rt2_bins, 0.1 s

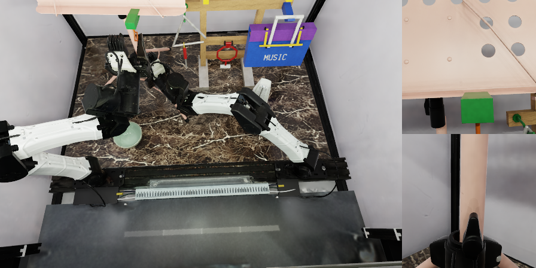R 392 194 221, 75 63 21, 64 -77 2, 19. L 266 164 447, 93 -8 35, -7 -100 -4, 44. Camera -189 -3 878, 38 -1 -92, -4 -100 -1

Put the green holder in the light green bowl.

0 128 128 128 128 128 128 255 131 128 129 128 128 128 138
